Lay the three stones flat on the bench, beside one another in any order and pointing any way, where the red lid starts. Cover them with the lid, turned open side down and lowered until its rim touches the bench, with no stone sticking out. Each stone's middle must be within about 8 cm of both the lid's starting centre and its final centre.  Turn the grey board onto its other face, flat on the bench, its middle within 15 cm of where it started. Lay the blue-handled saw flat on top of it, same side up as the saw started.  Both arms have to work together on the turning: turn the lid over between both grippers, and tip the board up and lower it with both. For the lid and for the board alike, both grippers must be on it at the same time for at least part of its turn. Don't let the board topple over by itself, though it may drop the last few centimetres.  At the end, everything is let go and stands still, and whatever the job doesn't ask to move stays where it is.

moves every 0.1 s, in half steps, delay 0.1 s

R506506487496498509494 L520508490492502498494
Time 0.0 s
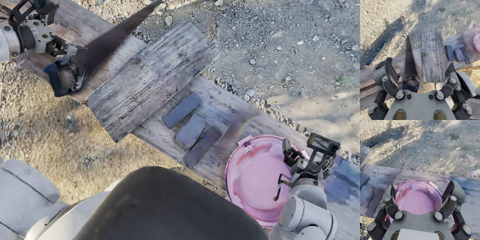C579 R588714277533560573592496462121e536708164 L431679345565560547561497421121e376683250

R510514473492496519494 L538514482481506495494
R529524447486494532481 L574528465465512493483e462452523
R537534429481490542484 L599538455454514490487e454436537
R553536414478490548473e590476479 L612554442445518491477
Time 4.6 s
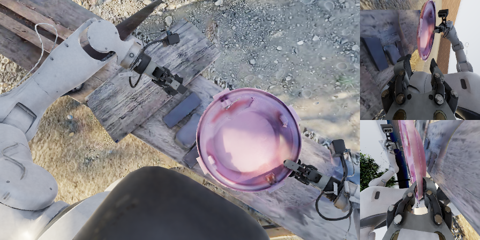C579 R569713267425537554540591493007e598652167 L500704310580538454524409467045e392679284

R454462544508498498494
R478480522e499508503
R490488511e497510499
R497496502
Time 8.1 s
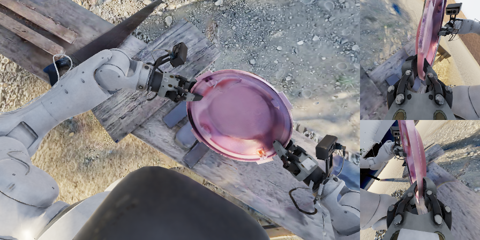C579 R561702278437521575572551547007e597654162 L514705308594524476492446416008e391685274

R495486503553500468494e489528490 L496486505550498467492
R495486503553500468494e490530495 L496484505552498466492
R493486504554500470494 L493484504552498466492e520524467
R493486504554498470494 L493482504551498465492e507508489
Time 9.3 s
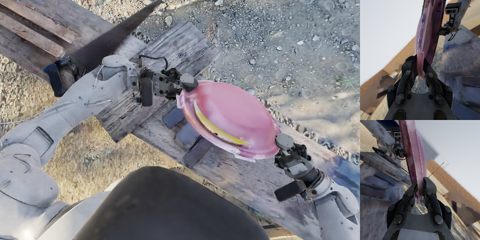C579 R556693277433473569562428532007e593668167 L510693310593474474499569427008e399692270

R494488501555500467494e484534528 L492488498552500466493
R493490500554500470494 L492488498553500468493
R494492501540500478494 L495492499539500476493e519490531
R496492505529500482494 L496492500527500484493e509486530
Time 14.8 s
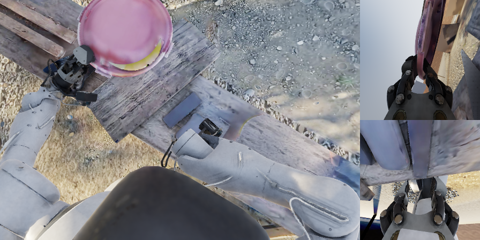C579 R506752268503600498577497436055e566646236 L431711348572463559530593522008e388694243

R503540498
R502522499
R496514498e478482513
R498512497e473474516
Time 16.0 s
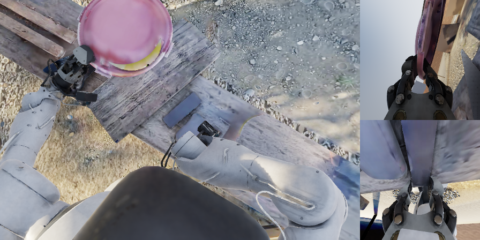C579 R506760268503600498576497436041e558641241 L431711348572463559530593522008e388694243

R505460497
R542448484502492499490
R576448468502484499490e546420472
R613470451500478500490e559422458
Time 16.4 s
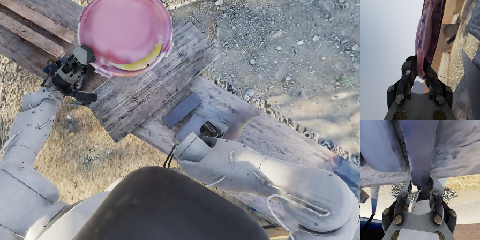C579 R510753265503600498579497439041e562634239 L431711348572463559530593522008e388694243

R630488445499474498490
R638500435498476497490
R635500437499474498490
R634500436500474500490
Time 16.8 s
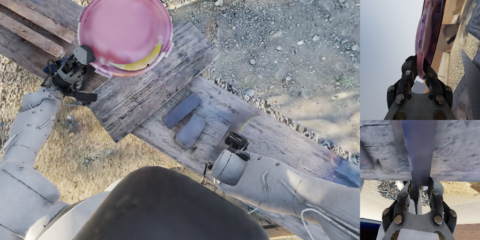C579 R533751255503600499590497456041e573622229 L431711348572463559530593522008e388694243

R635500437499476498490e559466427
R630504436497478499490e554478430
R621508441498480501490
R580530461499488498490
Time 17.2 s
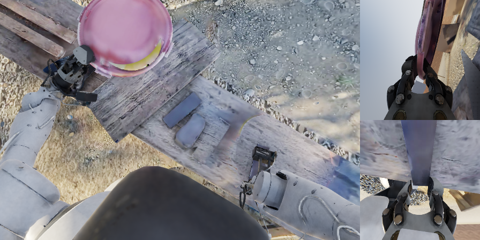C579 R558752243503600500597497476040e582617218 L431711348572463559530593522008e388694243

R541548482
R505544492e513542502
R500530493e511530498
R497512499501500502514
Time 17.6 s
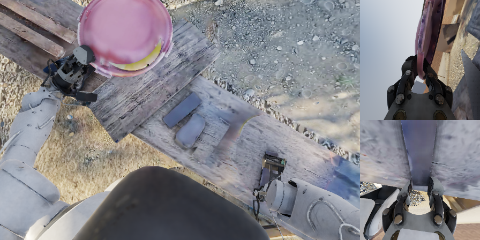C579 R566759239504600499598496479040e585620216 L431711348572463559530593522008e388694243

R498504501501500502512
R498500501501500502511
hold
hold
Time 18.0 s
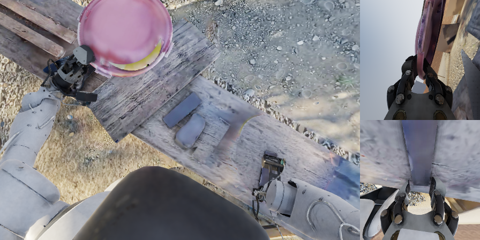C579 R566760239504600500598496479051e586621216 L431711348572463559530593522008e388694243

hold
R500480500
R500460500
R476444522500504500500
R452438541500508500500
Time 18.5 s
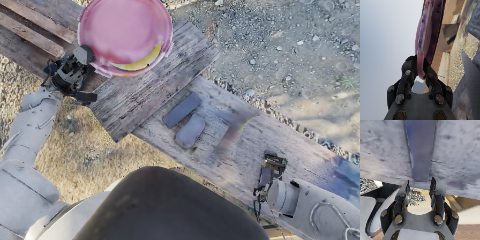C579 R566755239504600499598496478052e585618215 L431711348572463559530593522008e388694243

R417458571503510501511
R400484586503514501511e481532542
R385500592501514502515e475554555
R384502591499514503509
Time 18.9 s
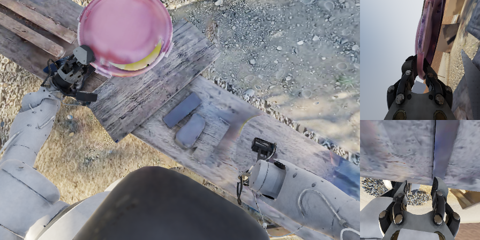C579 R551748253505600499595495468063e581618220 L431711348572463559530593522008e388694243

R384502591501514502512
R385500592503514501508
R383500589501514502513
R384502591501514502509
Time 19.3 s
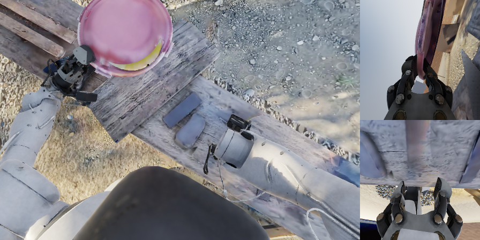C579 R531747271504600498590495457077e571627232 L431711348572463559530593522008e388694243

R390502585501514502511
R398502578501512502507e402522550
R422502556501508502507e413506538
R449500540502504499500
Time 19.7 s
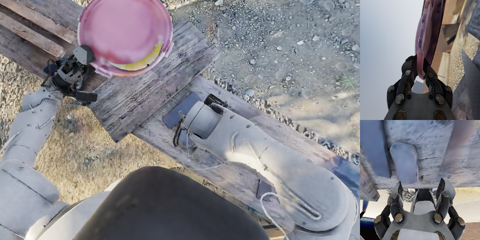C579 R511747287503600498585497448089e557634241 L431711348572463559530593522008e388694243

R478500518
R489502504
R495502499
R496502498
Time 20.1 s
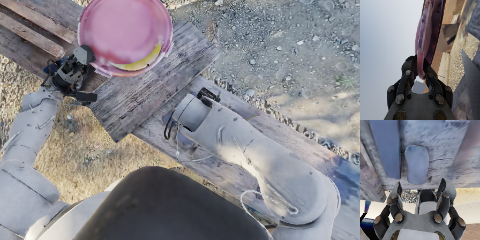C579 R507747291503600499584497446092e550634244 L431711348572463559530593522008e388694243

R496502498
R496502498
R496500498
R496500498
R496502498
R496502498
R496500498
R498500497
R498502497
R492514495498504501496
R488526496498508501500
R487544494497506499495
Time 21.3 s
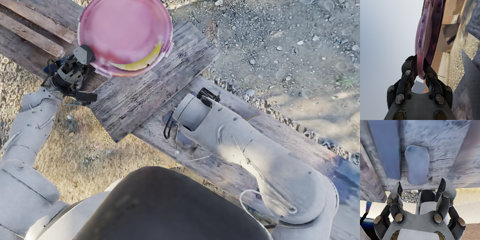C579 R507749291503600499583497444090e549635244 L431711348572463559530593522008e388694243

R490556495e472534508
R494550494e474526507
R497536495
R496522498
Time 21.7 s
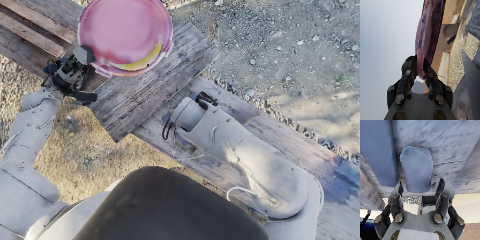C579 R506757290503600498582496443087e546641245 L431711348572463559530593522008e388694243

R495516496
R496510498500502500460
R496506498500500500460
R498502497500500500460
